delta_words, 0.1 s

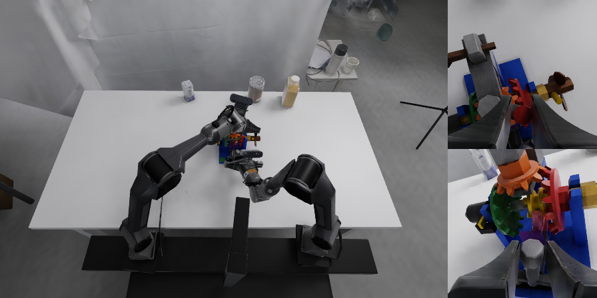R 71 856 507, -30 34 89, 93 33 18, 23. L 79 747 567, 21 81 54, 94 0 -35, 15. Camera 927, 1 85 52, 100 -2 0

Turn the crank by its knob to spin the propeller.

R right 0 close 1 L left 5 up 3 near 6 tipaway 1 close 2
